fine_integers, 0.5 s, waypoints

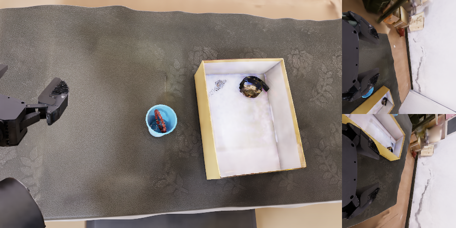R 370 -437 168, 75 33 -58, 38 -92 -3, 82. L 376 336 307, 79 -22 -57, -26 -97 2, 82. Camera 151 200 856, 25 -19 -95, -5 -98 18
36995,-43687,16794,-25783,-4885,-13196,8240,37592,33557,30730,26426,-3331,13858,8240

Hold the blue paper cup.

36995,-43687,16794,-25783,-4885,-13196,8240,31546,22020,16273,22853,-5907,15210,8240
